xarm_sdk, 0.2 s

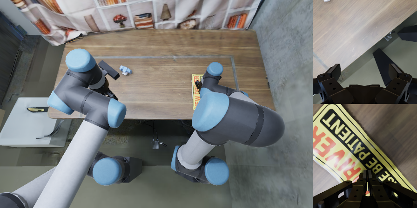R 481 -272 22, 1 0 -100, -69 -73 0, 1. L 333 252 316, 2 -1 -100, -65 -76 -1, 85. Camera 38 28 1019, 34 0 -94, 0 -100 0
right.set_servo_cartesian([481.4, -271.7, 22.0, -179.8, -0.5, -43.5])
right.set_gripper_position(13)
left.set_servo_cartesian([333.0, 252.2, 316.0, -179.6, -1.3, -40.5])
left.set_gripper_position(849)

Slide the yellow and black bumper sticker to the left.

right.set_servo_cartesian([477.0, -242.9, 19.0, -179.9, 0.2, -43.3])
right.set_gripper_position(2)
left.set_servo_cartesian([332.9, 252.3, 315.8, -179.6, -1.3, -40.5])
